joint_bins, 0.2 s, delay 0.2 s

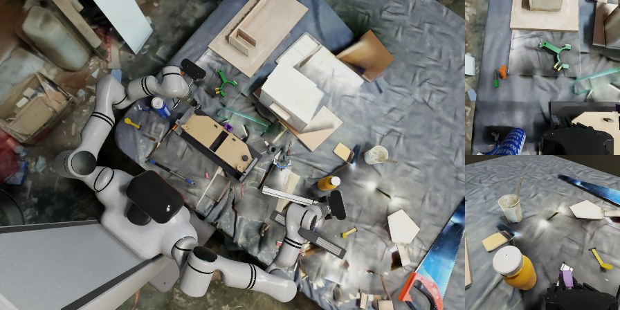R joints 23 73 -98 -85 -143 -79 235, 428 -494 82, 41 -34 -84, -63 -78 0, 18. L joints -64 -87 102 76 119 107 -227, 405 180 129, 13 0 -99, 3 -100 1, 6. Camera 179 -200 1321, 14 11 -98, 63 -78 0

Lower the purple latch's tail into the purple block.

131 132 130 117 125 117 130 0 128 128 128 128 128 128 128 24
